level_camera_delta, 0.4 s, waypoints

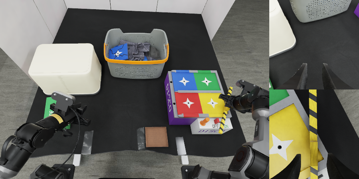R 472 670 300, 15 95 28, 88 0 -47, 35. L -201 589 253, 31 65 69, 91 0 -41, 20. Camera 857, 2 87 50, 100 -2 0

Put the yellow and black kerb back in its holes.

R503524508498500501501 L500500500500500500501
